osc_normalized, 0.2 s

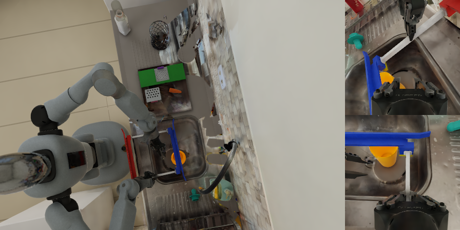R 414 -197 12, 41 -3 -91, 1 -100 3, 10. L 472 -87 9, 13 -69 -71, -83 32 -46, 30. Camera 537 16 1456, 3 9 -100, 98 -19 1

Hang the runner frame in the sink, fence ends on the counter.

[0.000, 0.000, 0.000, 0.000, 0.000, 0.000, 1.00, -0.042, 0.101, 0.026, 0.141, -0.049, -0.179, 0.41]
